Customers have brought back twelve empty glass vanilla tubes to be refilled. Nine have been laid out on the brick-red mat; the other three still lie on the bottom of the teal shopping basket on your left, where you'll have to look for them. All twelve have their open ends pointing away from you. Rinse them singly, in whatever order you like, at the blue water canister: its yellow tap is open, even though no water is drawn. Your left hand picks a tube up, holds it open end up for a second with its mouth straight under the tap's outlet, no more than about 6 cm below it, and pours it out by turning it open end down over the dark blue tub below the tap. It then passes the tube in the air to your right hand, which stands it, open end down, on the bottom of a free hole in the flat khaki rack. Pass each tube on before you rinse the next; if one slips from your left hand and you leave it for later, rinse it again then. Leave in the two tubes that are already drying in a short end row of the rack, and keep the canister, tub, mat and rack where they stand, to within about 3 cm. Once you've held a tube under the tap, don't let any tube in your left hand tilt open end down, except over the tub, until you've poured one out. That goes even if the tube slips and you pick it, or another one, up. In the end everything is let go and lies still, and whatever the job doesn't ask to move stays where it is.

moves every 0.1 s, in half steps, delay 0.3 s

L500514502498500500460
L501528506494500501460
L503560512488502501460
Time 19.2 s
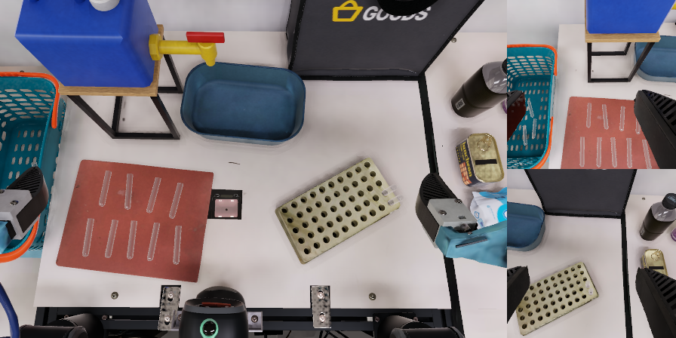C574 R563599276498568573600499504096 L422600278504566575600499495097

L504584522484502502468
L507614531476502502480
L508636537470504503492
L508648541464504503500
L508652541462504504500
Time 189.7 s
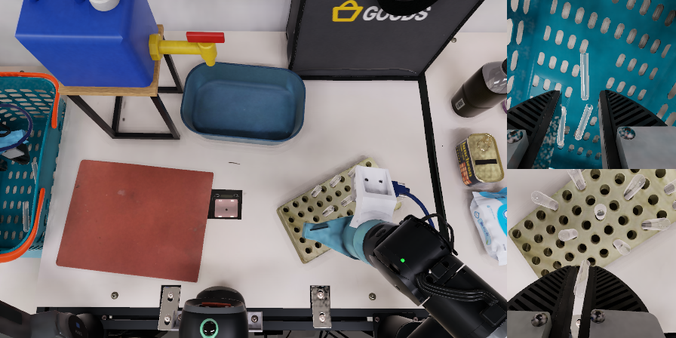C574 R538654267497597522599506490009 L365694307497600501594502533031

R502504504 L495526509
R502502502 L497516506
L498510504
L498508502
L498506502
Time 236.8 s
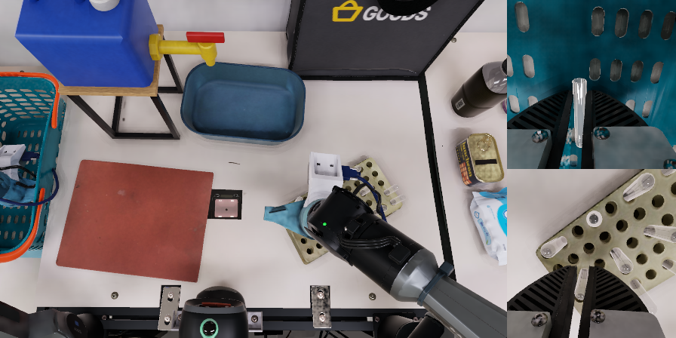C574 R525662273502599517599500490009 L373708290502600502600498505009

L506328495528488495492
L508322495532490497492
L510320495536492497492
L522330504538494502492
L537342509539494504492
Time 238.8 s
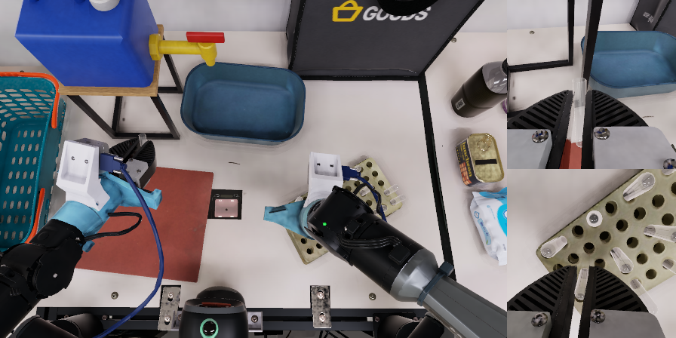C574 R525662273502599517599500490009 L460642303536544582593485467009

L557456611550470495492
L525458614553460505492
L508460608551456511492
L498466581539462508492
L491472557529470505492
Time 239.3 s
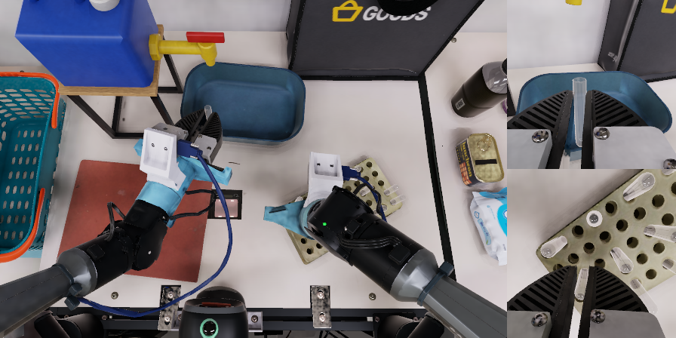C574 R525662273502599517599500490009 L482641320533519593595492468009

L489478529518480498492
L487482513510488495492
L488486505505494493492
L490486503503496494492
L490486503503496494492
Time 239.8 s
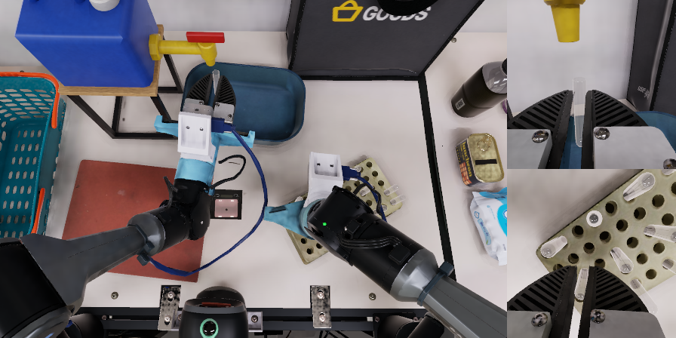C574 R525662273502599517599500490009 L483638332516504599599504484009

L490486503503496494492
L490486503503496492492
L490486503503496492492
L490486503503496492492
L490486503503496494492
L490486503503496494492
L490486503503496492492
L490486503503496492492
R500500500500500502517 L490486503503496492492
R500500500500500502517 L490486503503496494492
R498500500500500502513 L490486503503496494492
R498498500 L490486503503496492492
L490486503503496492492
L490486503503496492492
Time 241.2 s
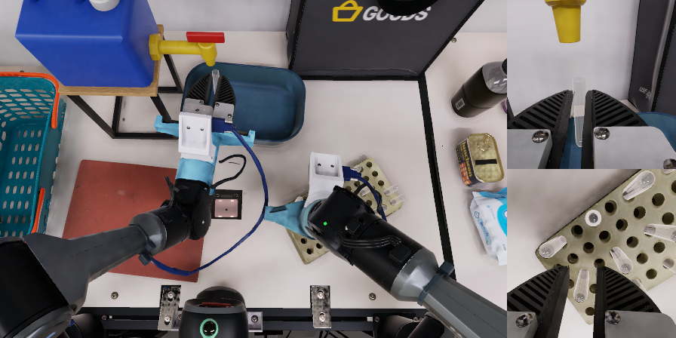C574 R525662273501599517599501489024 L483638332516504599599504484009

L490486503503496494492
L490486503503496494492
L490486503503496494492
R500492500 L490486503503496492492
R500488500 L490486503503496492492
R500474500 L490486503503496494492
R500462498502498500500 L490488503503496494492
R502446500506492499505 L490488503503496494492
R504434500510488501505 L490488503503496494492
R506424503518480502500 L500490502500498482492
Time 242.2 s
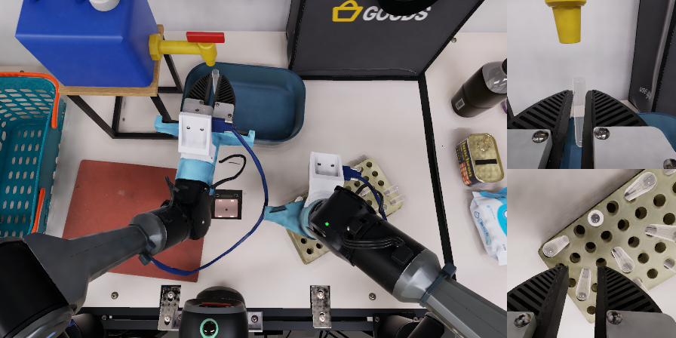C574 R525660273500598517599502489024 L483638332516503599599504484009

R507420505524472502500 L510492501497498472492
R509416509532466501500 L534496497489502445492
R511416511536462501500 L556500493481506423492
R509416513538462500500 L567504490470506396492
R509418511538462500500 L571508489462506377492
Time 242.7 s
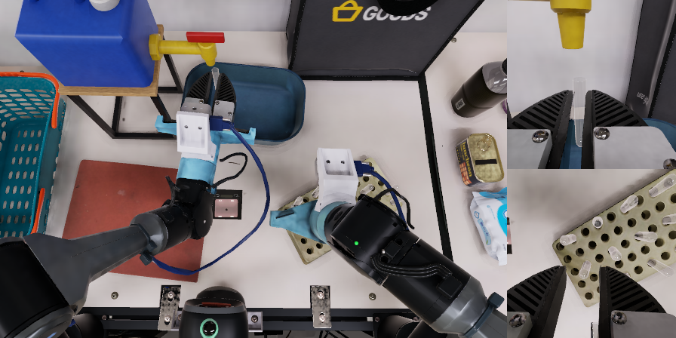C574 R526646273494596528600505503028 L484636332516502599599492485009

R503426512532466501500 L561504490457500367492
R499430512526468504500 L549502491453498364492
R487436513519472508500 L534498495453492364492
R479438514515476513500 L522492498453490364492
R469444515509478515500 L510480501455484364492
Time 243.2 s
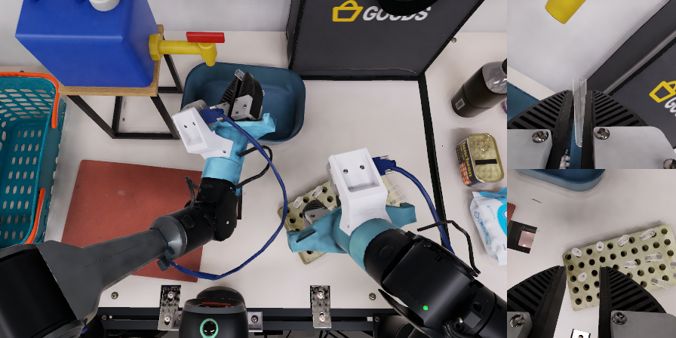C574 R527632275483587546596503529028 L498636330521509597561421494009

R465450513506478518500 L502474502455482364492
R463452514504478520500 L494474505453478364492
R461454514504478520500 L490476505453478364492
R461454514506478520500 L489476507455476368492
R461456516508476521500 L489478507456474372492
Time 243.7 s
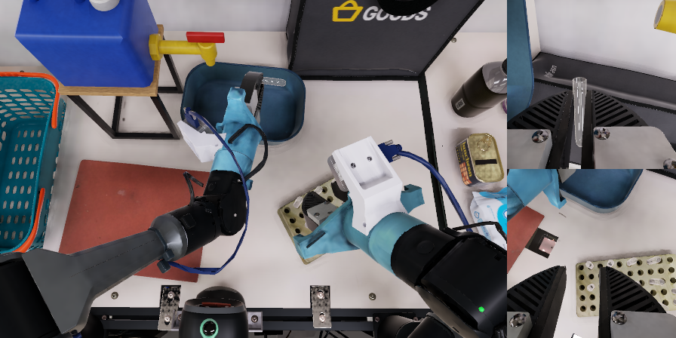C574 R523623277468583546590511543028 L501635329522520595473407526009

R461456516512476521500 L490480505462478391492
R459454516514476521500 L492482505467480409492
R459452516516478521500 L494484503480488442492
R461452518516478521500 L498486500488494463492
R463458518516480519500 L494486478497506488492
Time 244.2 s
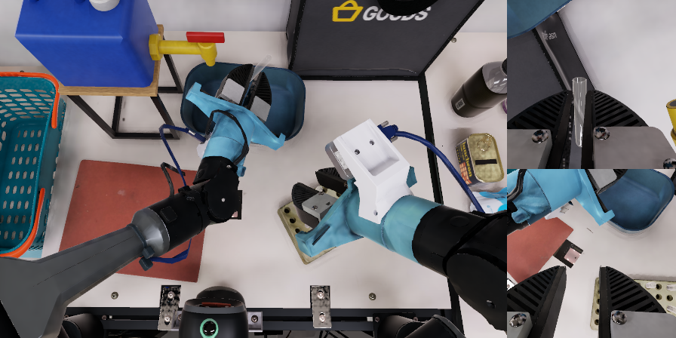C574 R516616279451576542580520557028 L499632331524528593412465533009

R463462518516482517500 L492486459502516504492
R465474517513486515500 L486486419510534521492
R469482517513490513500 L486486391515548533492
R471498517509494509500 L491484364522560540492
R475510514504496504500 L498482350528566542492
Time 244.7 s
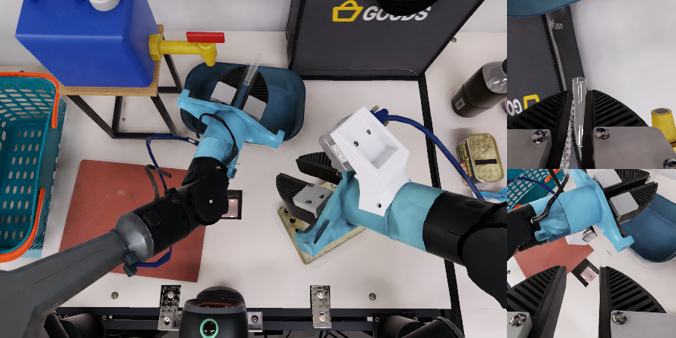C574 R509610281437566541569523569028 L497630326529528592411473537009

R479516512 L503486359530562537492
R481514510 L504490373527556534492
R485510507 L505492407520540524492
R487508507 L504496431516528517492
R490504505 L502500462509516509492
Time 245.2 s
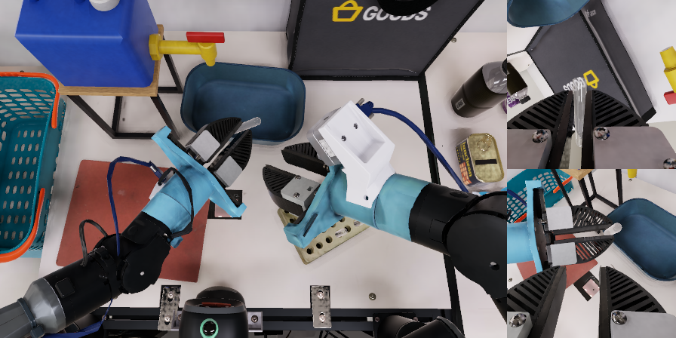C574 R506612284434562542566523571028 L495626299558524578443444560009

R494502503 L500502480505508506492
R494500503 L499502490
R494500501 L499502492
R494498501 L497504492
R494498501 L497504492
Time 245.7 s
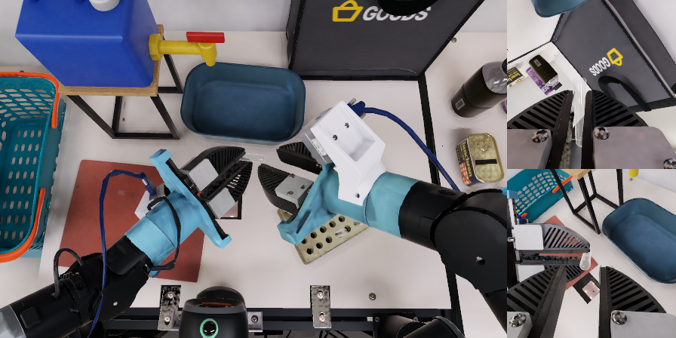C574 R505613284434562542566523571028 L496625291565523572454437562009

R496500502 L497504494
R496500502 L497504494
R496500502 L497504494
R496498502 L497504494
R496500502 L497504494
R496500502 L497504494
R496498502 L497504494
R492504505 L497504494
R489508507 L500502496
R481518512 L500500496
R475526514 L500500496
R471530515 L500500496
R469532515 L500500496
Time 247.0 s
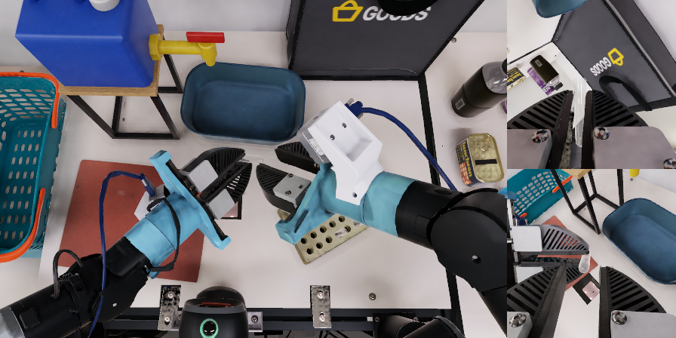C574 R504614285434562542566523571029 L496625291565523572454436562009

R473524513 L500500496
R479516510
R487506507
R490500503
R494500503502500502471
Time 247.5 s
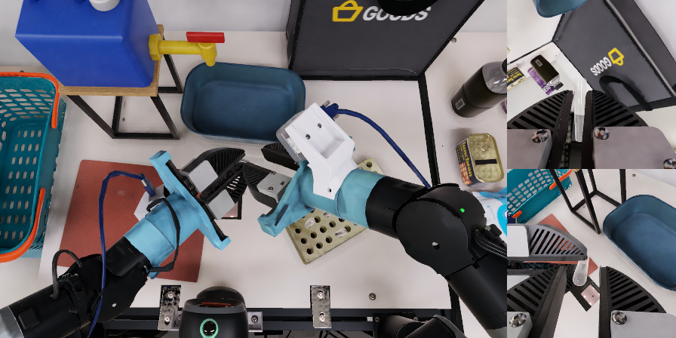C574 R499620287434562541566523571029 L496625291565524572454436562009

R494498501500500502471
R494498501500500502484
R496498502500500502491
R496498502500500502491
R496498502502500500491
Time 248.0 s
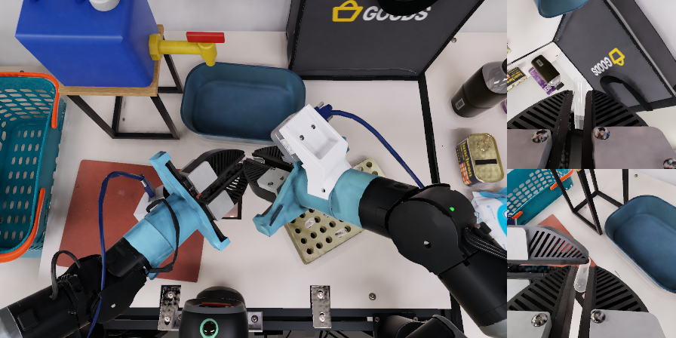C574 R498621287433562541566523572009 L496625290565524572454437562009

R496498502
R496498502
R498496504
R498498504
R498496504
R498496504
R498498504
R498496504
R498496504
R498496504
R498496504
R498498504
R498496504
R498498504 L500500500500500500524
R498496504 L500500500500500500524
R498496504 L500500500500500500518
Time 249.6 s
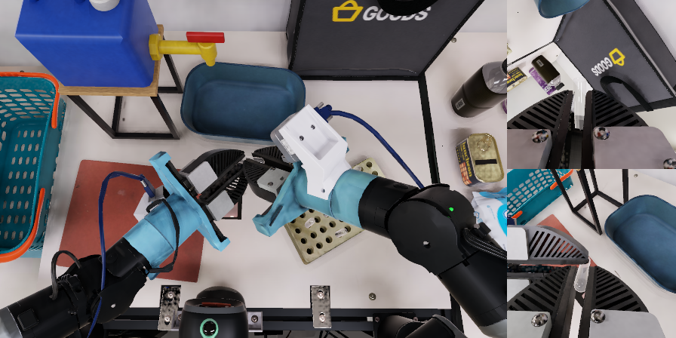C574 R498621287433562541566523572009 L495625290565524572454437562009

hold
hold
hold
hold
hold
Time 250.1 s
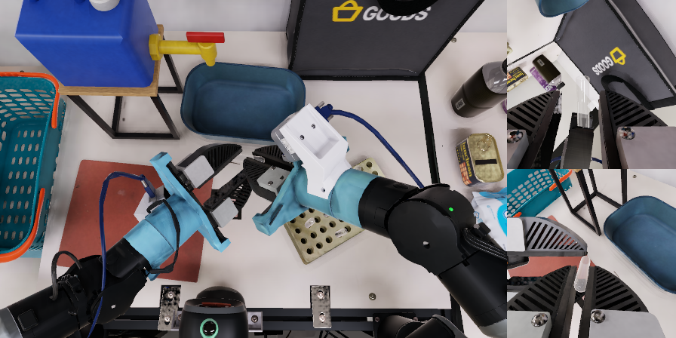C574 R498621288434562542566523571009 L496625290566524572455436562032

hold
R508494501 L491498495
R516492502498500500491 L483496490502500502500
R533496491488506497491 L462494481509504515500
R546500478480512496491 L445496475517508529500
R560516454465524491491 L425498477533514553500
R568532437454536484491 L412500480545518570500
R571546425450546479491 L404502487555520589500
R573554421451554472491 L403502489560522601500
